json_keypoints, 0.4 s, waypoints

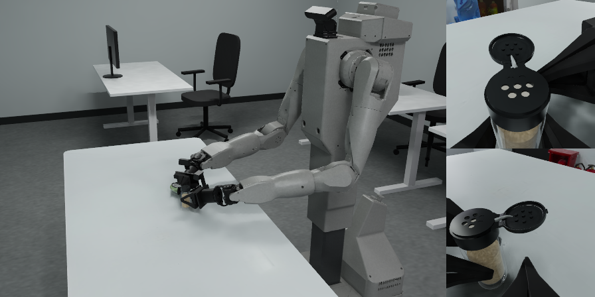R 745 3 55, 64 72 -27, 74 -67 -1, 0. L 731 49 46, 68 -68 -26, -71 -71 0, 38. Base. Camera 1203 1731 894, -33 -88 -34, -94 35 0
{"right": {"points": [667.5, -83.1, 87.0, 737.4, 9.7, 55.3, 752.3, -3.8, 55.0]}, "left": {"points": [648.8, 131.2, 77.5, 710.1, 28.8, 45.8, 751.3, 70.0, 46.0]}, "base": [0.0, 0.0, 0.000]}

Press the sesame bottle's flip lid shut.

{"right": {"points": [675.7, -62.1, 145.0, 744.8, 29.0, 107.2, 759.5, 15.5, 107.0]}, "left": {"points": [649.7, 133.3, 77.8, 716.1, 35.6, 46.2, 748.9, 69.0, 46.5]}}
